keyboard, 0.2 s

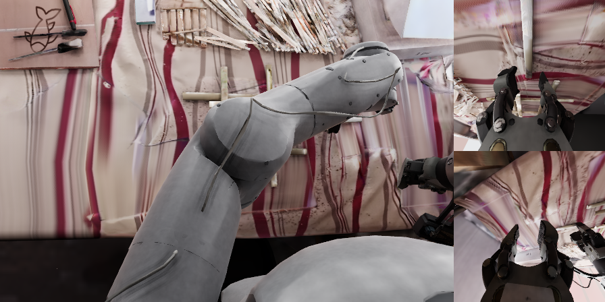R 485 735 87, 1 100 0, -94 1 33, 40. L 335 823 233, 6 100 0, 7 0 -100, 40. Camera 852, 15 97 18, 99 -15 0

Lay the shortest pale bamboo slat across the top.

L> f3
